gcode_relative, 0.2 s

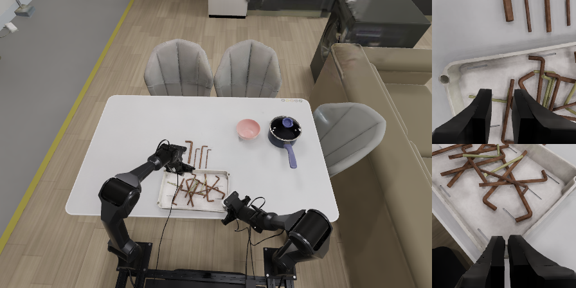R 203 -80 54, 48 50 -72, 72 -69 0, 2. L 344 149 81, 14 -4 -99, -24 -97 0, 20. Camera -140 -42 1045, 56 2 -83, 4 -100 0

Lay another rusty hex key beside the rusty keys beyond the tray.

T1 G91 G1 X0.0 Y0.0 Z0.0 A0.0 B0.0 C0.0 S2.5
T2 G91 G1 X-24.5 Y3.9 Z-1.7 A0.5 B1.2 C-2.0 S19.1
